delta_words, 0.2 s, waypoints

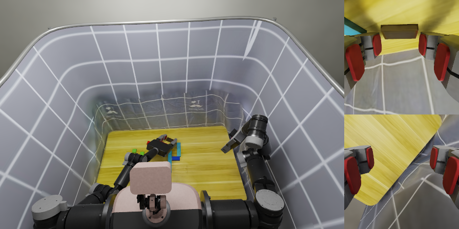R 332 957 555, 0 95 30, 73 -21 65, 105. L -41 1204 747, 36 60 72, -89 -3 46, 71. Camera 1226, -2 77 64, 100 2 0

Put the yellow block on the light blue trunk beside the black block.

R right 0 tipaway 0 open 1 L up 5 near 1 open 2
